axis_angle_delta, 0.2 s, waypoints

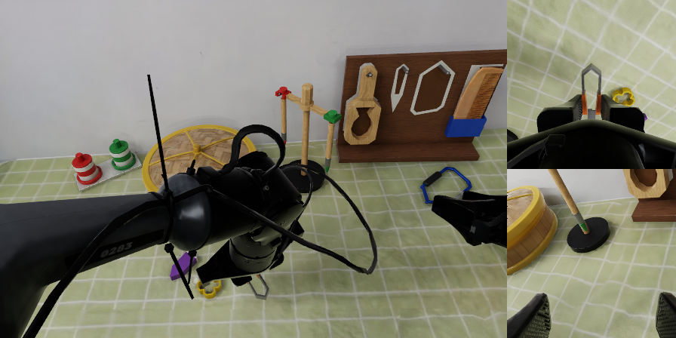R 329 -229 154, 78 50 -38, 38 -86 -35, 58. L 291 55 74, 23 12 -97, -47 88 0, 21. Camera 18 20 539, 71 4 -70, -1 -100 -7

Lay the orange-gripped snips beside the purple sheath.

right rotation: -0.52 -0.80 0.30 0.1; gripper: 5.8
left position: 0.7 -3.3 -1.7; rotation: 0.85 0.16 -0.51 0.3; gripper: 1.1
